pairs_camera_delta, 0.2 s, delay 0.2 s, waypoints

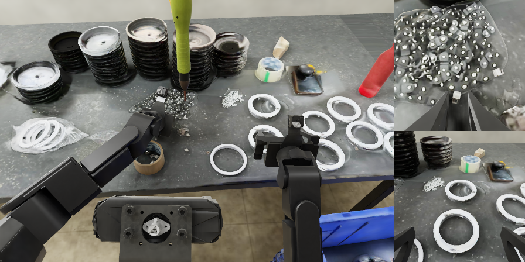R 212 9 680, 3 -53 85, 100 0 -4, 99. L -97 -37 870, 26 -13 96, 94 28 -22, 21. Camera 665, 0 -63 -78

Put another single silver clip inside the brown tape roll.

L: position x=+1 y=-1 z=+1 rotation rx=-0.5 ry=-0.2 rz=+0.4 grip=-17
